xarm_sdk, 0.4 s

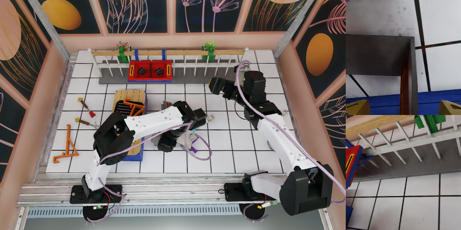R 366 -203 231, 81 35 -48, 13 -89 -43, 93. L 198 32 74, 8 33 -94, -97 23 -1, 46. Camera -164 1 945, 48 0 -88, -1 -100 0
right.set_servo_cartesian([365.6, -202.6, 230.5, -138.0, -49.9, -26.2])
right.set_gripper_position(850)
left.set_servo_cartesian([198.0, 32.0, 73.9, -179.6, 20.0, -103.0])
left.set_gripper_position(422)

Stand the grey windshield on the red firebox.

right.set_servo_cartesian([365.6, -202.6, 230.5, -138.0, -49.8, -26.2])
left.set_gripper_position(0)
